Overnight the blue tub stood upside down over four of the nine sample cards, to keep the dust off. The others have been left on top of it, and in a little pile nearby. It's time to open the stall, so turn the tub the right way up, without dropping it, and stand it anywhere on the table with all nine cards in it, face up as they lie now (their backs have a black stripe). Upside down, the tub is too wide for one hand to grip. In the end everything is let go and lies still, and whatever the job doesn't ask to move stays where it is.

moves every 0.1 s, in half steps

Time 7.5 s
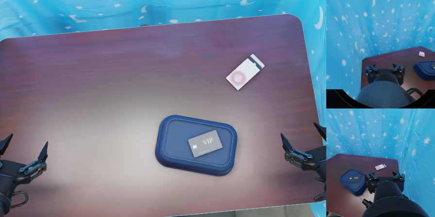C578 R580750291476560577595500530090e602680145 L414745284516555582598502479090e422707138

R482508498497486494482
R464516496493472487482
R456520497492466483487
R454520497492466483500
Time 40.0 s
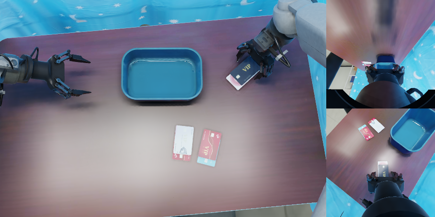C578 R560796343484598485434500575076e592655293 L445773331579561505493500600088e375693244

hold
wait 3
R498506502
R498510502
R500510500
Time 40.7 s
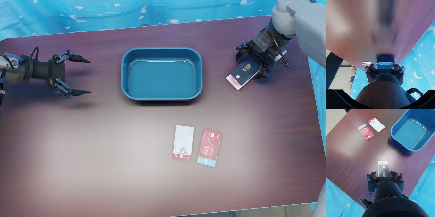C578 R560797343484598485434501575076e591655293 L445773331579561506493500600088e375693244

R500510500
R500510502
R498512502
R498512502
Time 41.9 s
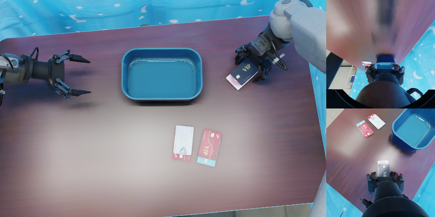C578 R560802343484598485434501575076e590659294 L445773331579561506493500600088e375693244

R498506502e506510497
R498506502e508510497
R500500500
R500500500
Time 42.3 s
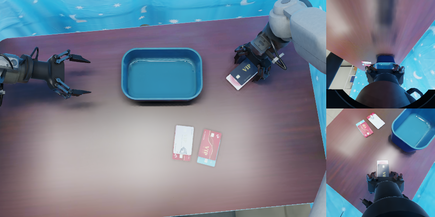C578 R560803343484598485433500574078e590661294 L445773331579561506493500600088e375693244

hold
hold
R500500500500500500493
R500500500500500500493
R500500500500500500486
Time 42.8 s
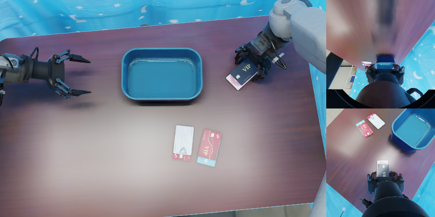C578 R560802343484598485433501574072e590660294 L445773331579561506493500600089e375693244

R500502500500500500486
R500502500500500500486
R500504500500500500486
R500504498500500500486
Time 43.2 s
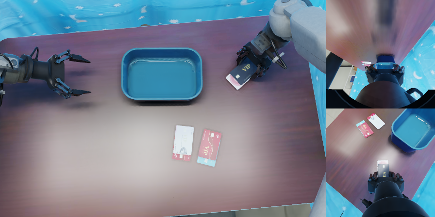C578 R560802343484598485433501574055e590660294 L445773331579561506493500600089e375693244

R500502498500500500486
R500502498500500500486
R500502500500500500493
R500502500500500500493
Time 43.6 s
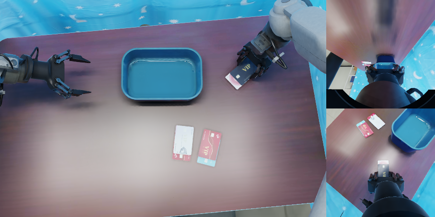C578 R560802343484598485433501574054e590660294 L445773331579561506493500600089e375693244

R500492498500500500493
R500484498
R502460500
R502440504
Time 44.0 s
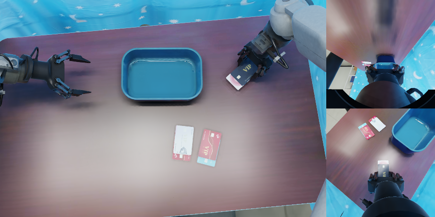C578 R560798342485598484433501574054e591657293 L445773331579561506493500600089e375693244

R501456508
R499480508
hold
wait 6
R474464495500504500490
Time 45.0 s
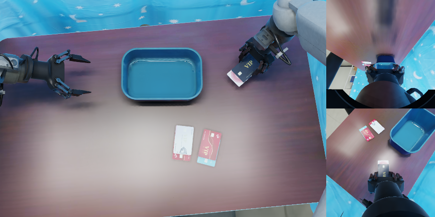C578 R559793343485598485434501575054e593653292 L445773331579561506493500600089e375693244

R448426493500508500490
R426404498502508502490
R422404500504508502490
R424430496502506502490
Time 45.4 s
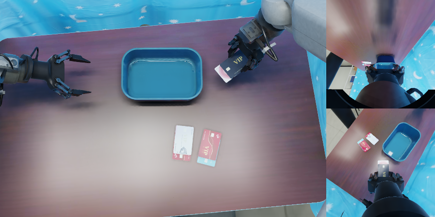C578 R547777341483598486439501579054e593643290 L445773331579561506493500600089e375693244

R424452494502504500490
R428468492500504500490
R452480495
R452490497502502500490
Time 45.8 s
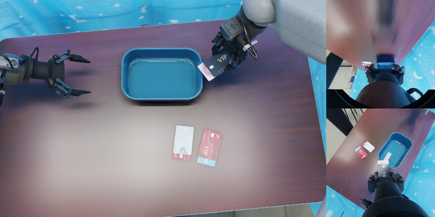C578 R535771340483598487442501582054e589639291 L445773331579561506493500600089e375693244

R438496494502504500490
R417494489500502502490
R446496494
R448506493500502500490
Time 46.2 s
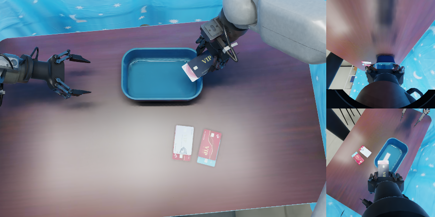C578 R524770339482598488445500583054e584638293 L445773331579561506493500600089e375693244

R438512494500506498490
R419512487500504500490e464520518
R447508490e481516510
R452522493500502502490
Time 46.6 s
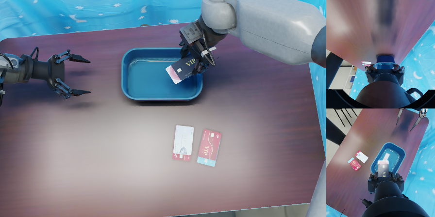C578 R513772338482598489448500585053e579641296 L445773331579561506493500600089e375693244

R448536495500504500490
R433544489500504500490
R457528491
R465538492500502500490
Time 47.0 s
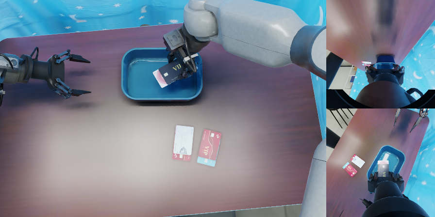C578 R504778337482598490450500587053e573646299 L445773331579561506493500600089e375693244

R464554498
R457562489498502502490
R469544491e487546509
R480536496e493542505
